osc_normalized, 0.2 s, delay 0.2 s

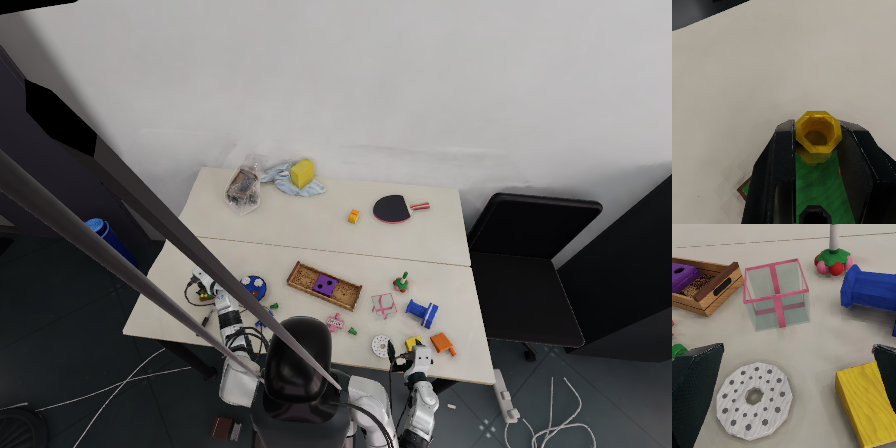R 182 -262 86, 93 21 -31, 16 -97 -17, 83. L 339 416 52, 39 77 -50, 89 -45 0, 22. Camera -119 -57 1012, 62 3 -79, 8 -100 3

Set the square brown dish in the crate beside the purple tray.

[0.000, 0.000, 0.000, 0.000, 0.000, 0.000, -1.00, 0.003, -0.006, 0.115, 0.005, 0.003, -0.018, 0.63]
